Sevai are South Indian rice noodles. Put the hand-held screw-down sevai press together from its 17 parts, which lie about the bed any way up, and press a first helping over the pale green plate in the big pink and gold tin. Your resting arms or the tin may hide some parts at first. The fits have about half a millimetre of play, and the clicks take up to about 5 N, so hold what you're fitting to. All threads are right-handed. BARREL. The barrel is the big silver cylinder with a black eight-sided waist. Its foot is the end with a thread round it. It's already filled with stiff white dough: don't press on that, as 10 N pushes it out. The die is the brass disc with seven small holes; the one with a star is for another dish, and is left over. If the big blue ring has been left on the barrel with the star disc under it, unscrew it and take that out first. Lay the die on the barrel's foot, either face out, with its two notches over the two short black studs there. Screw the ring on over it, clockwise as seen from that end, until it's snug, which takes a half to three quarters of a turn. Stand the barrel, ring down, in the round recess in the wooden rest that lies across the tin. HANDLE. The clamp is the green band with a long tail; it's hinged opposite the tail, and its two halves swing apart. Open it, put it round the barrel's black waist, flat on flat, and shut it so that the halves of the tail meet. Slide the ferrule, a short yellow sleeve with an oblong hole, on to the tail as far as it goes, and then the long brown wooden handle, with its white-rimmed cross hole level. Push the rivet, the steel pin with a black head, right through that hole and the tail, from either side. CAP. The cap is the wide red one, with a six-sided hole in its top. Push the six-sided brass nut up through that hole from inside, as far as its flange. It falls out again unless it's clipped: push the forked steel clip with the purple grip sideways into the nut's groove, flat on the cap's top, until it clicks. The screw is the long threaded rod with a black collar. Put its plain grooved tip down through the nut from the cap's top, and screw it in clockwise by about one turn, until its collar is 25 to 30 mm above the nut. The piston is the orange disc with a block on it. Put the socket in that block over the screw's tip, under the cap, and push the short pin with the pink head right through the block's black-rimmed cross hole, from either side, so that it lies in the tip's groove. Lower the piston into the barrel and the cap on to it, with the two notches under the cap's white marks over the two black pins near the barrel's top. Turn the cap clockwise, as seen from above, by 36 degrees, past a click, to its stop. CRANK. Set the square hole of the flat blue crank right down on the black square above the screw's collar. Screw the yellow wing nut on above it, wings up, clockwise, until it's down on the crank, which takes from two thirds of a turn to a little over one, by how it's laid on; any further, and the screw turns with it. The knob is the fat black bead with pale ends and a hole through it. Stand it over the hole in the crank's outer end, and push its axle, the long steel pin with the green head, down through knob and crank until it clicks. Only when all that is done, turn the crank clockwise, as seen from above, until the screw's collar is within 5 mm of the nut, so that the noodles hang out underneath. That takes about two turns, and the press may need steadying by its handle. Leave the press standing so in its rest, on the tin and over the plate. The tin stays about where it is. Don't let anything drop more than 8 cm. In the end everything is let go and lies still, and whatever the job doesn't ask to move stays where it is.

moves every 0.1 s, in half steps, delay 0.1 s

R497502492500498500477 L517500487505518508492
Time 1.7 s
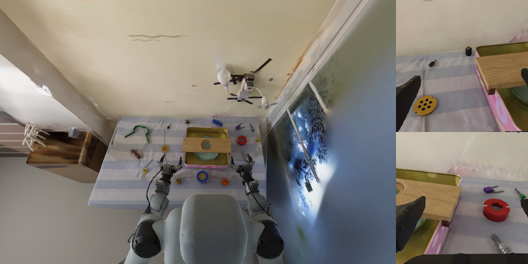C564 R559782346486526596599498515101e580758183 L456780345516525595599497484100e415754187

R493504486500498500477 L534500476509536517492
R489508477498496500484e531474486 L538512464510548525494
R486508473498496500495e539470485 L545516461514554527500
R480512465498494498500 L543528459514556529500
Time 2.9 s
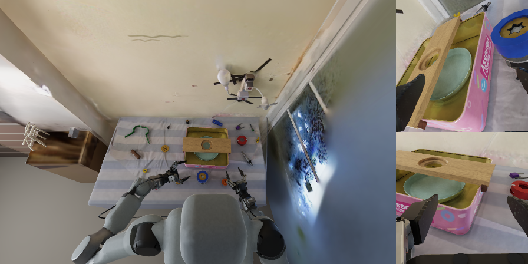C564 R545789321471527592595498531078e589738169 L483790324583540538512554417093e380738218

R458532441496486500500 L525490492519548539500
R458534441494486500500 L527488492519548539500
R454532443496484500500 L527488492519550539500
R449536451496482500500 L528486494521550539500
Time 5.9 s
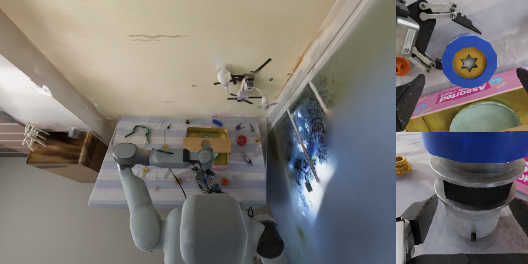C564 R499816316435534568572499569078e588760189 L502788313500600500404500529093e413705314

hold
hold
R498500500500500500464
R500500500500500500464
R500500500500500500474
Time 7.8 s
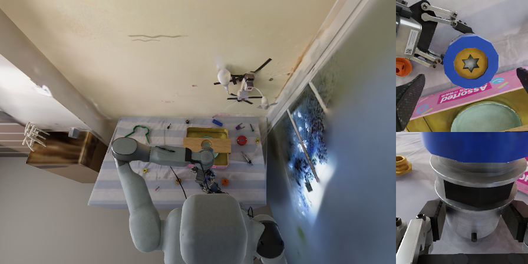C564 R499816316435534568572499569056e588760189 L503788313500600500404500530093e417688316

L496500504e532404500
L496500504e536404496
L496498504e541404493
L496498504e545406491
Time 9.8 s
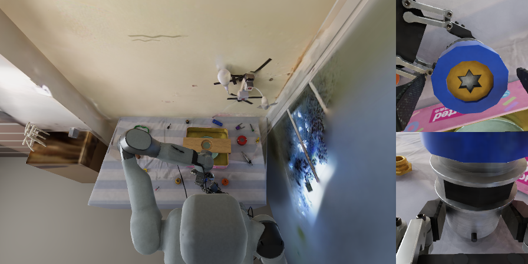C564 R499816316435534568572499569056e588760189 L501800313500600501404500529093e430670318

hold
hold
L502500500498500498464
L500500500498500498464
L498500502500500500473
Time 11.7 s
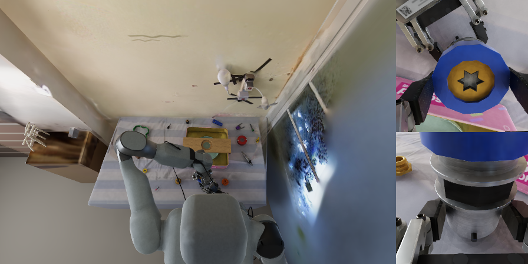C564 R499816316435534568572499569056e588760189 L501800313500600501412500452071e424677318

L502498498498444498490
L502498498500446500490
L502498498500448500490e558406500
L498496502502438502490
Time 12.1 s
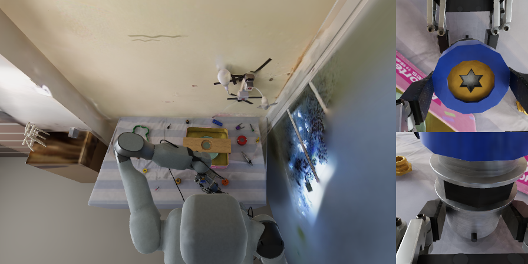C564 R499816316435534568572499569056e588760189 L502800313501600499440500420071e425675317

L496496506502424502490
L494496506502414502490e575412483
L494496506502406502490e551444485
L493496508504402502490e527470492
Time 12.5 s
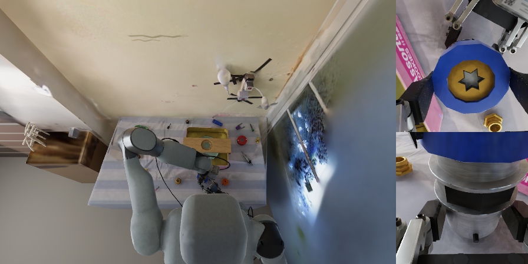C564 R499816315435534568572499570056e588760189 L502799311501600499487499401071e437659316

L493498512504400502490
L493498510502402502490
L495498508502406502490e508492499
L499498508502424500490e504498500
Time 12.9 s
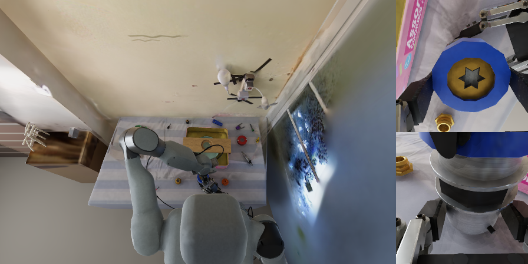C564 R498816315435534568572500569056e588760189 L501799312500600499554500416073e439656315

L499498508502440500490
L501498508502468500490
L502498506502492500490e486512503
L504498506e486512503
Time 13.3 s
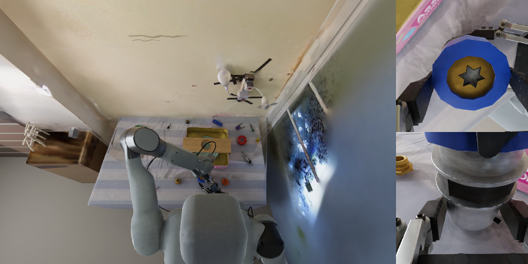C564 R499816316435534568572499569056e588760189 L501799312499600500573501432073e439657315

L504498506
L502498506
L502498506
L502498506
L502500506
L502500504
L500500504
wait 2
L500500504500500500516
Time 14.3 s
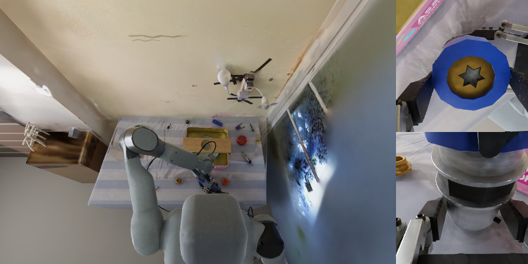C564 R499816316435534568572499569056e588760189 L501799312499600500574500433073e438658316

L500500504500500500516
L500500500500500500513
L499500490498502500505
L499500490
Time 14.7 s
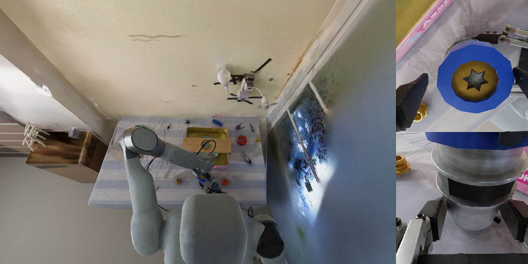C564 R499816316436535568573499569056e588760189 L501799314499600501574501433088e437658316

L500500494
hold
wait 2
L500500498502522496500
L502498498507544492500
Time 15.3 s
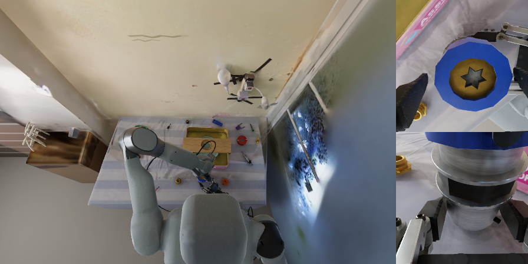C564 R499816316435535568572499569056e588760189 L502798313501600501569500428088e435658315

L499496492507566488500
L497496490505582486500
L495500492503584486500
L496502494501584484500e491468481
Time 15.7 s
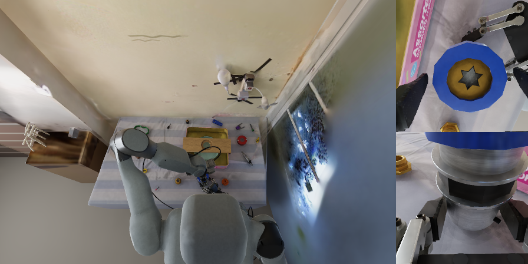C564 R499816316435535568572499569056e588760189 L503797313513599503519501402088e429657313

L494502494499570486500e515456483
L484500507501556492500
L491502507500528496500
L495502508
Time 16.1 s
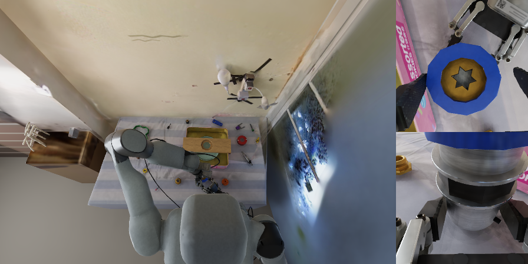C564 R499816316435535568572499569056e588760189 L502798312520598495478500402088e429653311

hold
hold
L500500502500500500469
L500500502500500500469
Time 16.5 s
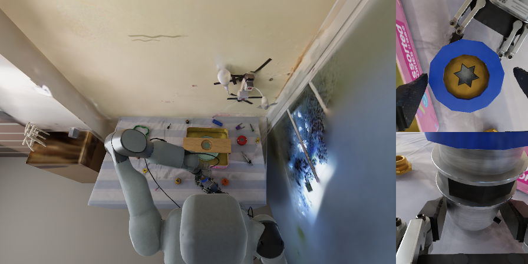C564 R499816316435535568572499569056e588760189 L502798312520598495478500402081e429653311

L500500500500500500477
L500502496500500500485
L500502496500500500485
L500500496500500500485
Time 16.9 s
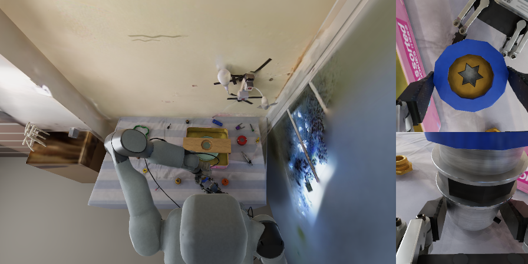C564 R499816316435535568572499569056e588760189 L502798313520598496479501402073e429653311

L500500496
L500500496
L500502496
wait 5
L500500496498478500490
L500500498498454500490
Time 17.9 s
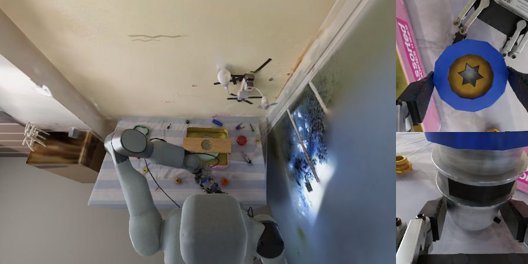C564 R499816316435535568572500569056e588760189 L502798313521598497482501402073e428653311

L498500498498436500490
R504502502 L498500498500426500490e488512501
L500498496500424500490e502508504
L498498498500424500486
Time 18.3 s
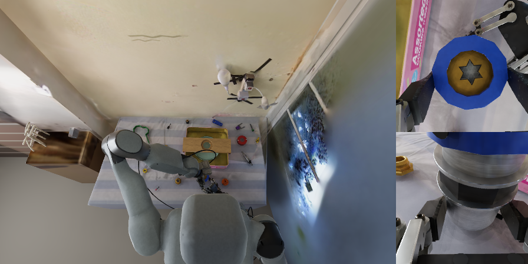C564 R499816316435534568572500569057e588760189 L502797313519598508537500407071e424658312

L502498498500424498487
L504496498500422498487
L506496494500424498490
L509496493498426498490
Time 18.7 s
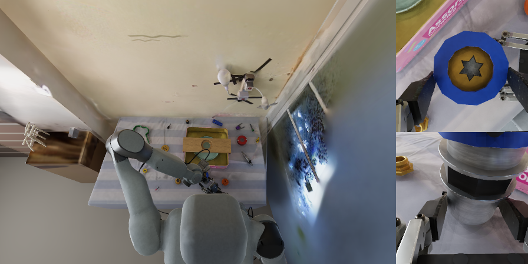C564 R499816316435534568572499569057e588760189 L501797314512598517578501438071e425662314

L508498495498442498488e487572519
L510498497500456498489e477580517
L512498497498454496490
L512498499498450496490
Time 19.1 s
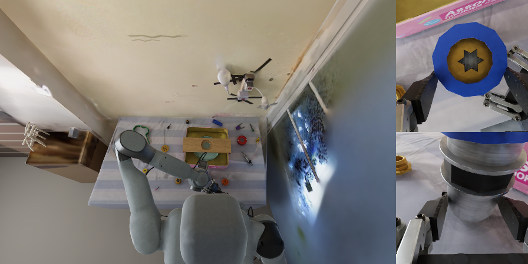C564 R499816316435534568572499569056e588760189 L501797312503598520598501480066e425676318

L508498505502438498492e501574514
R496500498 L506498506502428498494e499596512
R496500498 L508500505500432496495
R496500498 L504500504498442498500
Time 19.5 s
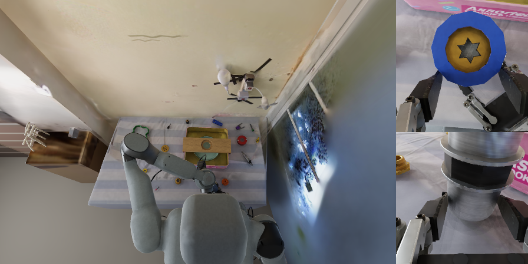C564 R499816316436535568573499569056e588760189 L501796312495598520596500527059e426688320

R496500496 L504500504500470500500e504540502
R496500496 L504500504500492500500
hold
hold
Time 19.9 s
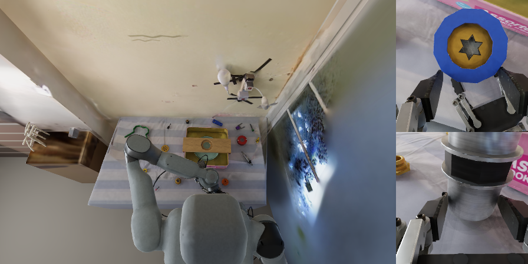C564 R499816316436534568573499569056e588760189 L502796312492598519592500539058e426694321

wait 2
L500494502
L500490502
L500486502e486526495
L500484502e484532493
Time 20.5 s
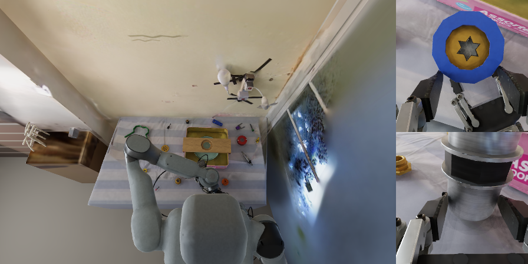C564 R499816316435534568572499569056e588760189 L501795312491598519592500539058e426694320

L500500500500500500500
L500500500
hold
hold
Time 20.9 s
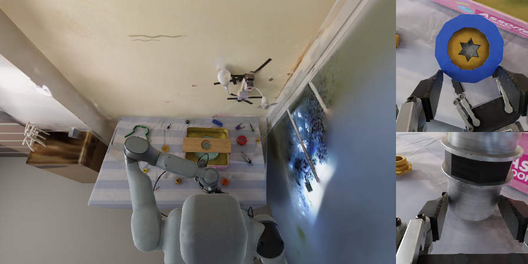C564 R499816316435534568572499569056e588760189 L501794312491598519592501539058e424698320

hold
hold
R502500500500500500524 L500500500500500500539
R502500500500500500524 L500500500500500500539
R502500502500500500519 L500500500500500500529
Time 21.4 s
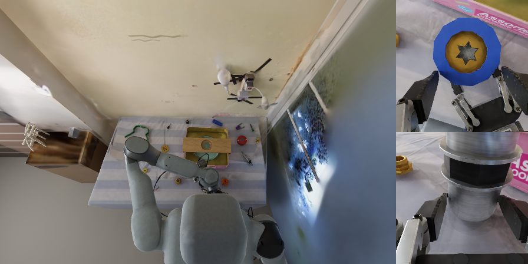C564 R499816315435534568572500569067e588760189 L501794312491598519592501539077e424698320

R502500504500500500506 L500500502500500498510
R502498504 L500500502
R502498504 L500500500
hold
